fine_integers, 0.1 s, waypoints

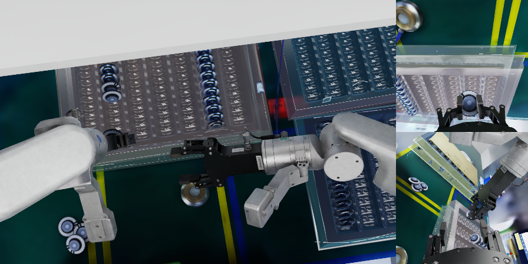R 298 56 194, 5 97 -24, 67 15 73, 53. L 363 181 154, 24 -11 -96, -2 99 -11, 22. Camera 170 49 1021, 22 -3 -98, -12 -99 0
29785,5554,19368,-8339,-20395,-16228,5302,36268,18101,15395,-458,28959,-1639,2213

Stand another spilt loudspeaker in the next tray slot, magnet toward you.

29550,5099,19349,-8497,-20302,-16178,5304,41720,18476,13053,-441,27300,-536,1156
